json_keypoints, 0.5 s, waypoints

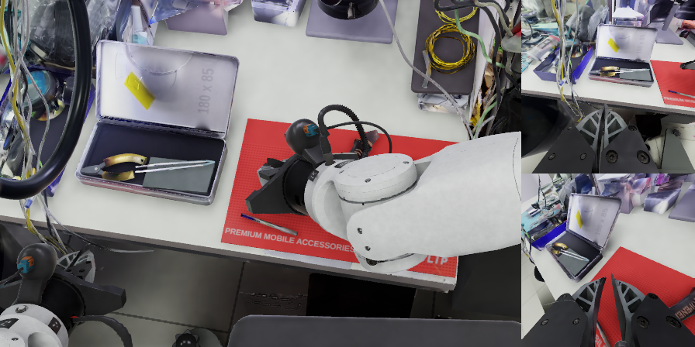R 424 112 53, 51 54 -67, 53 -81 -24, 15. L 295 327 75, 77 1 -64, 2 -100 0, 0. Camera 26 12 856, 43 12 -89, 7 -99 -10
{"right": {"points": [362.9, 47.9, 133.3, 415.0, 126.6, 57.3, 433.7, 98.4, 48.8]}, "left": {"points": [202.8, 325.9, 152.0, 294.9, 317.3, 74.8, 294.5, 337.3, 74.8]}}

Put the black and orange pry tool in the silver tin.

{"right": {"points": [381.3, 57.4, 124.6, 458.4, 102.1, 42.5, 463.7, 69.0, 36.5]}, "left": {"points": [202.7, 325.9, 152.0, 294.7, 317.4, 74.8, 294.3, 337.4, 74.7]}}
